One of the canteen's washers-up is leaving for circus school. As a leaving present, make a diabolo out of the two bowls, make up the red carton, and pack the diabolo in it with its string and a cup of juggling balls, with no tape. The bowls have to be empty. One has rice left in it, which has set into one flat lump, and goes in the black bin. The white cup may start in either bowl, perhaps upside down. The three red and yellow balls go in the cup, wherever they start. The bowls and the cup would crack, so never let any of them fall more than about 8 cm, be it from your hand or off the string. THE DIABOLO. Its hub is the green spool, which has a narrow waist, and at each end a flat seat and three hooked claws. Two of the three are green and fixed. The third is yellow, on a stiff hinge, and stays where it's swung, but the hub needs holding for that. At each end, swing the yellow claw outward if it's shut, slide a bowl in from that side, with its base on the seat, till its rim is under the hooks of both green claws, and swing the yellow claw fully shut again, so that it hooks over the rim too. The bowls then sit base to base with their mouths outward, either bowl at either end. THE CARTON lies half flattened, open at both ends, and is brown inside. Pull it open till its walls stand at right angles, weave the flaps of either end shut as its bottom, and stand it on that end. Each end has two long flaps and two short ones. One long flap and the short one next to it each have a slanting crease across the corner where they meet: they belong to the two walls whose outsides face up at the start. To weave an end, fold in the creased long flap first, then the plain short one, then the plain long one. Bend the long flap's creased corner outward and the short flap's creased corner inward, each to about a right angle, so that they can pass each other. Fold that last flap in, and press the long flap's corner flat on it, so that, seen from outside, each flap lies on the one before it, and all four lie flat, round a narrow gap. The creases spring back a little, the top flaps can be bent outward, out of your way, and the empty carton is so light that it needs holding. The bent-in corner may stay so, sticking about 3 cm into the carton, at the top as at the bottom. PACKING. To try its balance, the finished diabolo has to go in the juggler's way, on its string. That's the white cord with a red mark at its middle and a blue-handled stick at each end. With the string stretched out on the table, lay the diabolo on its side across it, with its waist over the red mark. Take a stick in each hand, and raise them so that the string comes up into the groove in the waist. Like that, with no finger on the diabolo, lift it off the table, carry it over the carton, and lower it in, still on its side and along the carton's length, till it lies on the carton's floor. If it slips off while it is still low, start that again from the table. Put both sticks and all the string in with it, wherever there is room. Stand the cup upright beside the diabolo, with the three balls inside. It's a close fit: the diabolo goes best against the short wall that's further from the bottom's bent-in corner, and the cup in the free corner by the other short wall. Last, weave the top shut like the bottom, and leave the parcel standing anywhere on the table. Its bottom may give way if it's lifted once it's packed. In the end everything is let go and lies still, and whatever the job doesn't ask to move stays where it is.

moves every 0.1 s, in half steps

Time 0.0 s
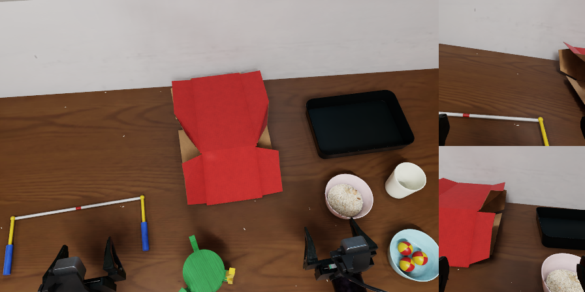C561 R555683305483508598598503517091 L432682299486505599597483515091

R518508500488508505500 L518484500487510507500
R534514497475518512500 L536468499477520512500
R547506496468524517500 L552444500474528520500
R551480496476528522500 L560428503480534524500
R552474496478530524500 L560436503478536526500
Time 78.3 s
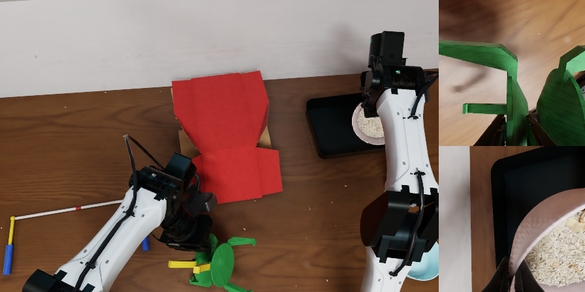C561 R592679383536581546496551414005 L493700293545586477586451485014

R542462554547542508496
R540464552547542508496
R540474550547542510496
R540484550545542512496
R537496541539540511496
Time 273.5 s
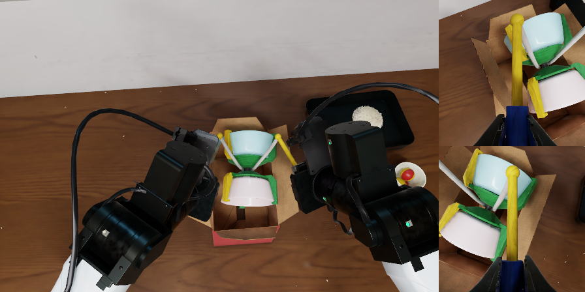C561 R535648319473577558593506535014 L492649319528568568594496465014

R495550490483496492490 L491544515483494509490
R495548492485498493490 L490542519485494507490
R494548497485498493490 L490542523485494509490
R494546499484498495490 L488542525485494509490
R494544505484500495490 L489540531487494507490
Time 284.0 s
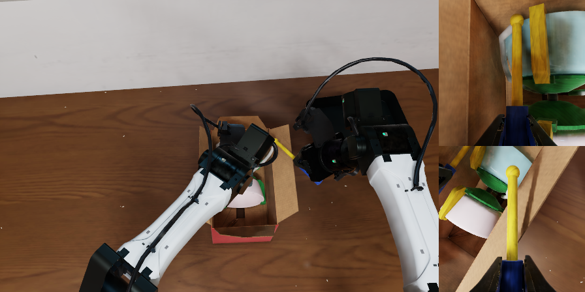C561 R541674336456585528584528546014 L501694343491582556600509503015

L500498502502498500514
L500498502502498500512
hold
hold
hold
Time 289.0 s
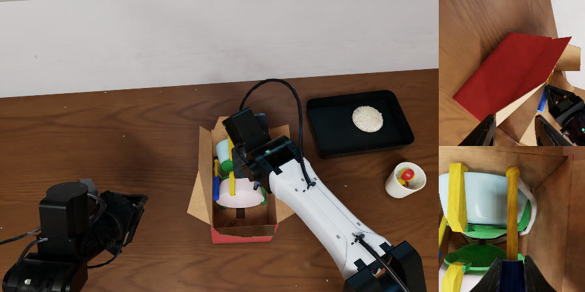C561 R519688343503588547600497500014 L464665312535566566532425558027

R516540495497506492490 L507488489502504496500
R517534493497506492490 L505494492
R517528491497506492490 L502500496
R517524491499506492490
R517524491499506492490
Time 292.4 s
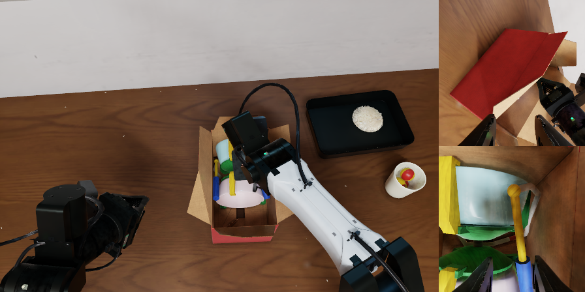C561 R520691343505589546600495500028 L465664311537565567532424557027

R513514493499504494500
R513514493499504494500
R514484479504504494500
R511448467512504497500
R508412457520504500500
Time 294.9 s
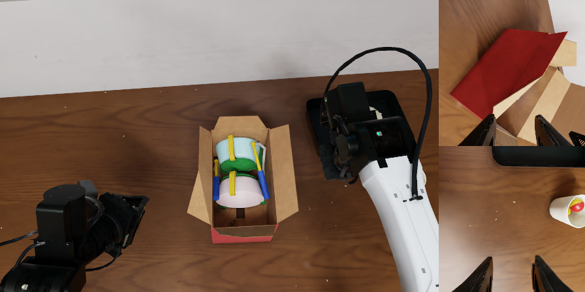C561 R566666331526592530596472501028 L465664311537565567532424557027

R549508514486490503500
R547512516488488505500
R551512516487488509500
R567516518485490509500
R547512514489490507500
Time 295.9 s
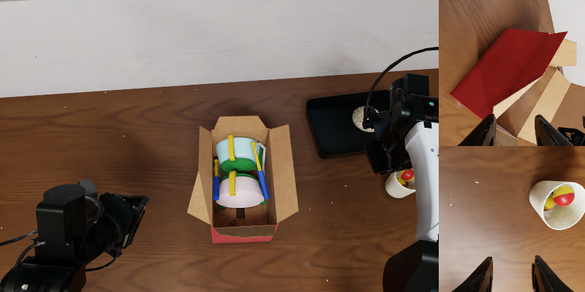C561 R591680334521598507597479509028 L465664311537565567532424557027

R538530519497490512500
R548540520495492512500
R538532519497494510500
R530526521499492510500
R524518522503492510500
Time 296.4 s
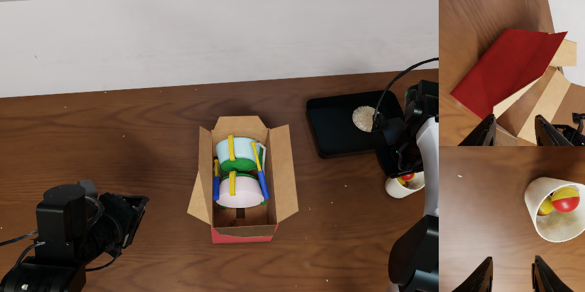C561 R600689335516599500598484512028 L465664311537565567532424557027

R526516522505494508500
R524514520503496508500
R518510520503496508500
R514506519505496506500
R513502515505496506500
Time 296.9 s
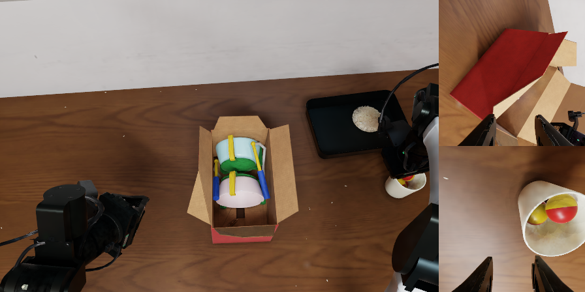C561 R604694336513599498598488513028 L465664311537565567532424557027

R513502517505496506500
R513504517505496506500
R513504517505496506500
R509500517506498504500
R507494517508498505500
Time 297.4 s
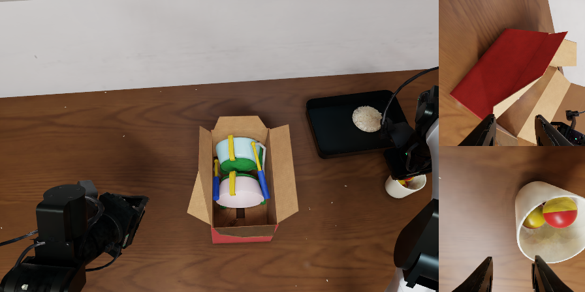C561 R606696336511599497599489513028 L465664311537565567532424557027

R505490516508498505500
R505490516508498505500
R503490516508498503500
R503492514506498503500
R503492514506498503500
R503492514506498503500
R503490514508498503500
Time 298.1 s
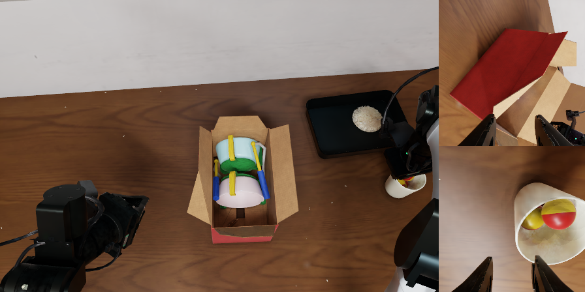C561 R606696337511599497599490513028 L465664311537565567532424557027

R503490514508498503500
R501492510506498503500
R501492510506498503500
R501492510506498503500
R501492510506500503500
R501492510
R501492510
R501492510
R501492510
R501492510
R501492508
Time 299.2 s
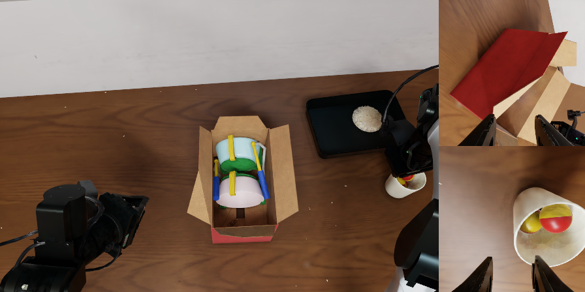C561 R606696338510599500599490514028 L465664311537565567532424557027

R502496504
hold
hold
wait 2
R502518500
R502536500
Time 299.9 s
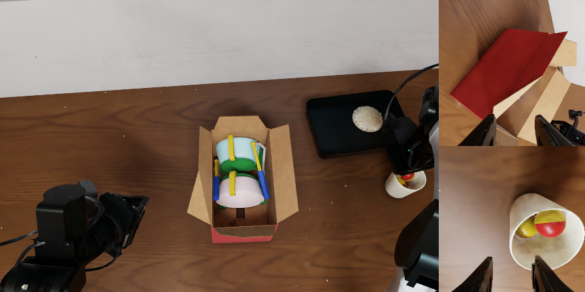C561 R607696340511599503599489513028 L465664311537565567532424557027

R499548492
R494552479490498505500
R496546482490498503500
R495544484492498503500
R496544482492500503500
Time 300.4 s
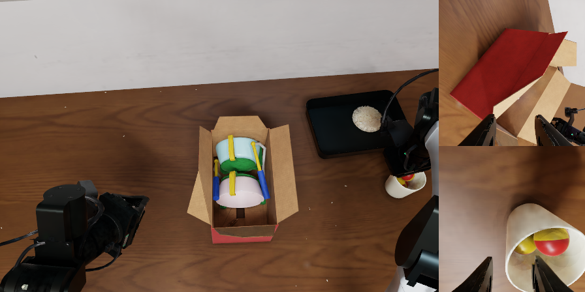C561 R608701341511599505598488513028 L465664311537565567532424557027

R494542479490500503500
R494540479490500503500
R496540482490500503500
R496536482492500503500
R494532481492500503500
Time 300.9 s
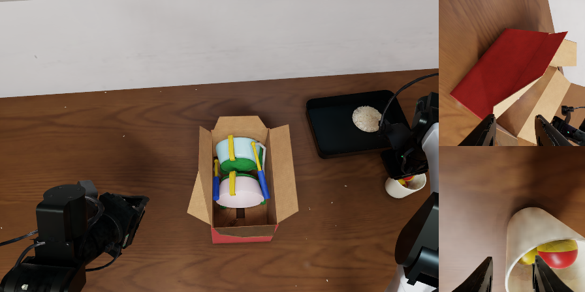C561 R608705341511599504598489513028 L465664311537565567532424557027

R494526479492500503500
R494522481492500503500
R494520481492500503500
R494520481492500503500
R494520481492498503500
R494520481492498503500
R492520481492500503500
R492520481492500503500
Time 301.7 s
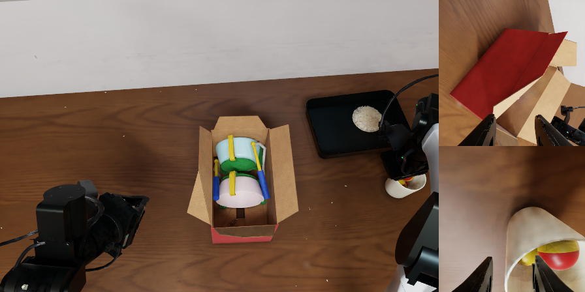C561 R608705341511599504598489513028 L465664311537565567532424557027

R492520481492500503500
R492520481492500503500
R492520481492500503500
R492520481492500503500
R493516485494500501500
R497510492
R498506496
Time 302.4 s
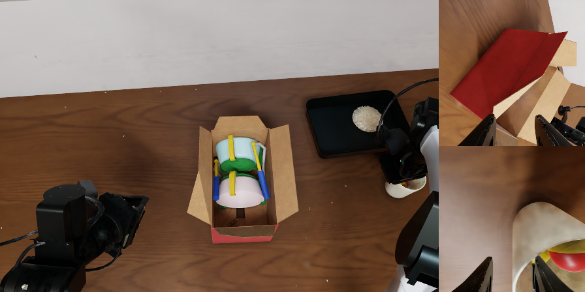C561 R607707339510600501599490514028 L465664311537565567532424557027

hold
hold
hold
hold
hold
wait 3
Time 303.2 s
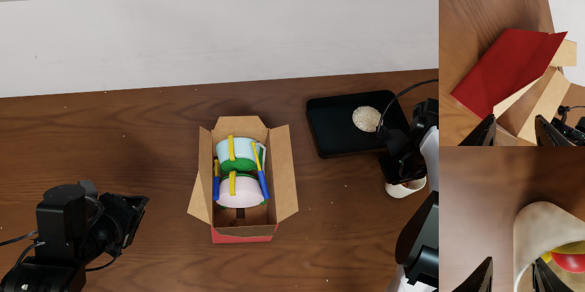C561 R607708338509600501599491514028 L465664311537565567532424557027

R500500500498500500472
R500500500498500500472
R500500500500500500492
hold
hold
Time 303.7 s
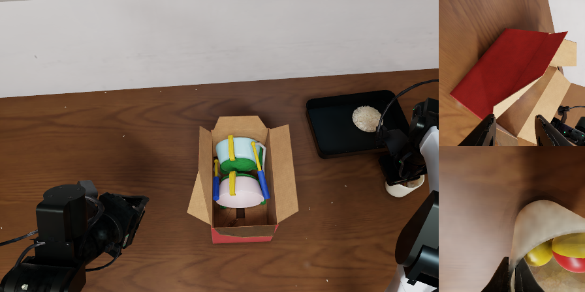C561 R607708338509600501599491514005 L465664311537565567532424557027

hold
R500462500
R500426498
R496392502
R495372516517500491496
R470376495525502488496
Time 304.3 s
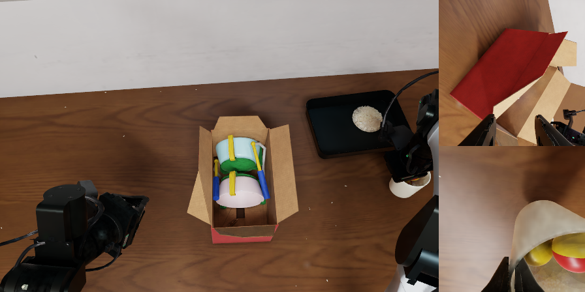C561 R606698335507600496599493514005 L465664311537565567532424557027

R446378471531504485496
R420372453537504485496
R412378450541504485496
R414394444539506491496
R417406439537508493496
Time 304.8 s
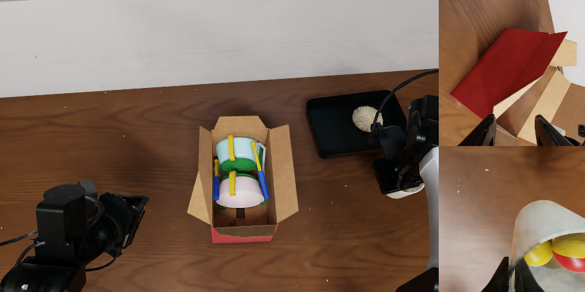C561 R590680325513598515598486512005 L465664311537565567532424557027

R417410441536510497496
R417408441538510499496
R417408441540510503496
R417410437538512507496
R417414433535512511496
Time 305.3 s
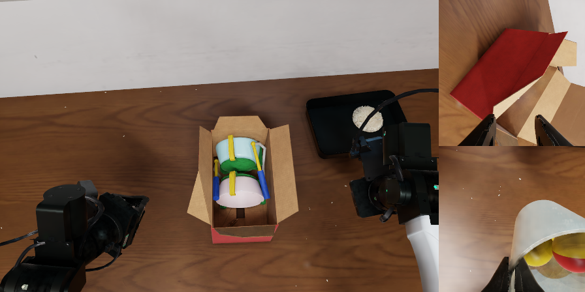C561 R571666313510593535599486508005 L465664311537565567532424557027

R419416433535512515496
R419418433534512519496
R421420433534514523496
R424432447526514524496
R429440464520514526496
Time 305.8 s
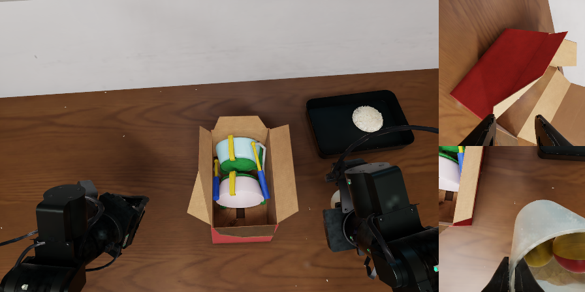C561 R552656301499587548600497508005 L465664311537565567532424557027

R438442479518514524496
R434446494514514523496
R431454506510512523496
R435464512506510521496
R432468516504506520496
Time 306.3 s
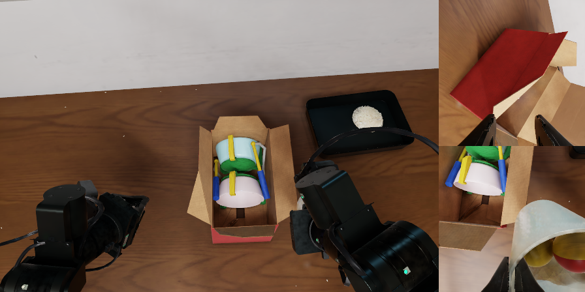C561 R536654300490588547599508507005 L465664311537565567532424557027

R430464520506504523496
R430462520506502525496
R449464512504502520496
R455464508504502518496
R457462506506500519496
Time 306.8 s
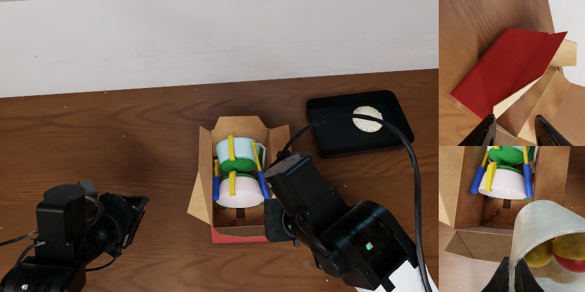C561 R525654303484588544599515505005 L465664311537565567532424557027

R457462508507500517496
R461462507507498517496
R465462505509498515496
R470462503509498515496
R472460504509500515496
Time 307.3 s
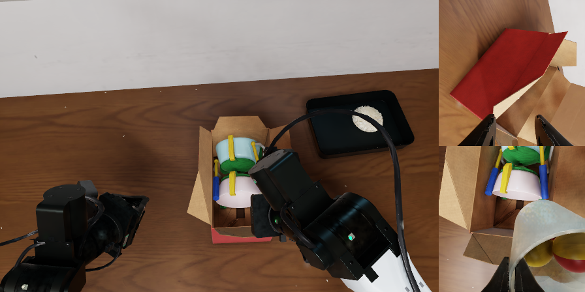C561 R520655304480588542598519506005 L465664311537565567532424557027

R473460506509500513496
R473462506507498513496
R476462504509498513496
R482462502509498513496
R486460499509500511496
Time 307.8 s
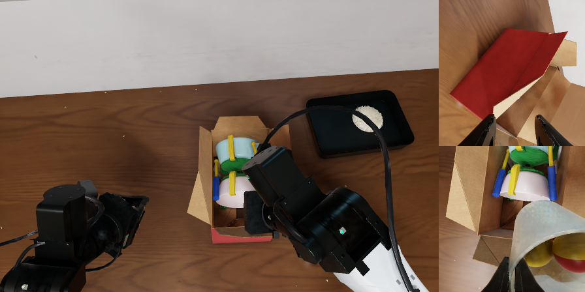C561 R517655305478588541597522506005 L465664311537565567532424557027

R490460499509500509496
R490460501509500509496
R492462499509500509496
R492464499509500509496
R494464497509500509496
R494464497509500509496
R494464497509500507496
R494464497509500507496
R494464497509498507496
R494464499509498507496
R494464499509500507496
R494464499509500509496
R494464499509500507496
R494464497509498507496
R494464499509500507496
R494464499509500507496
R494464499509500507496
R494462499509500507496
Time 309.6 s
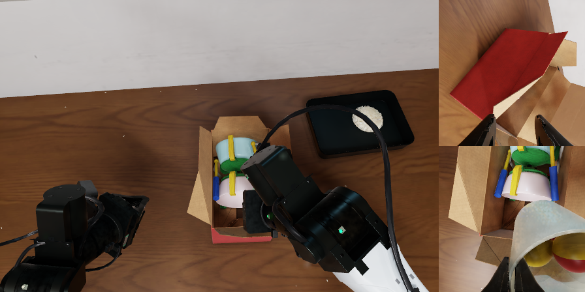C561 R516654305477588541597523506005 L465664311537565567532424557027

R494462499509500507496
R496470498509500507496
R498478498508500505496
R500478498506500504496
R500478498506500504496
R500478498508500505496
R497504506500504504496
R493532515492510503496
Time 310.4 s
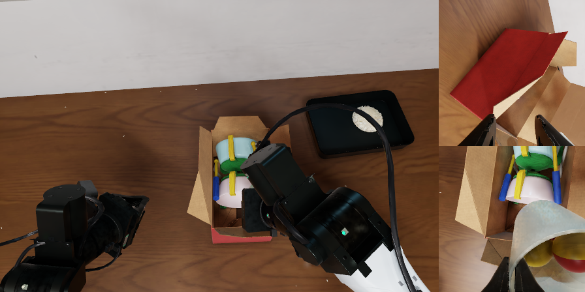C561 R515653306475587543597525506005 L465664311537565567532424557027

R492558521484514503496
R492580521476518500496
R496580522474518498496
R498572520476516496496
R498564518477510492496
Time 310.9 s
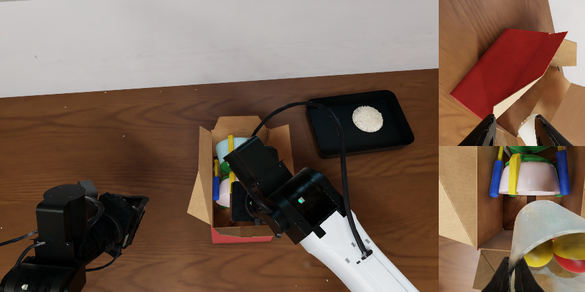C561 R512667310481593531598521494005 L465664311537565567532424557027

R501560514477508488496
R501556514479506486496
R499548516481504486496
R496538520483504488496
R496536520483504488496
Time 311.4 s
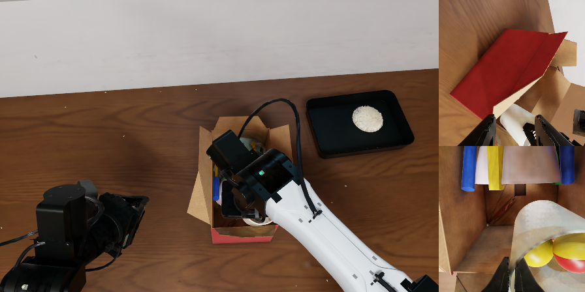C561 R511682312494599514599507490005 L465664311537565567532424557027

R498540518485504489496
R499542516485502491496
R499542514487502491496
R499542516489502493496
R499542514492502495496
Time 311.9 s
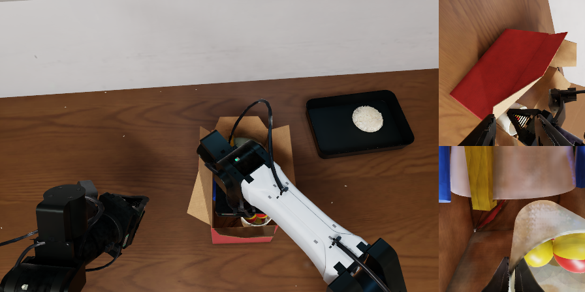C561 R510692313503600503599498490005 L465664311537565567532424557027

R501542512494502496496
R501540510
R508544503
R512542497
R514530495
